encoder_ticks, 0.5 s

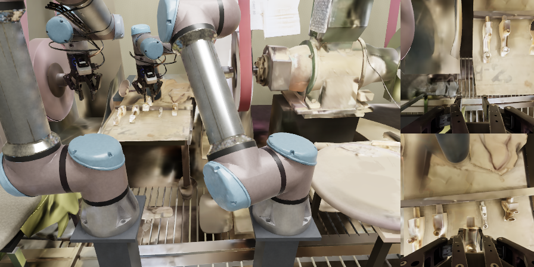R joints 116 -47 68 -115 -93 -147, 642 218 87, 8 0 -100, -11 -99 -1, 28. L joints 97 -88 111 -115 -90 -172, 459 421 172, 1 0 -100, -1 -100 0, 40. Camera -564 -15 565, 88 0 -48, 0 -100 -1
3366,1508,2826,735,993,370,28,3154,1052,3316,744,1022,94,40

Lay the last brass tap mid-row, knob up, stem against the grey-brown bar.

3369,1583,2761,723,992,309,0,3154,1052,3316,744,1022,94,41
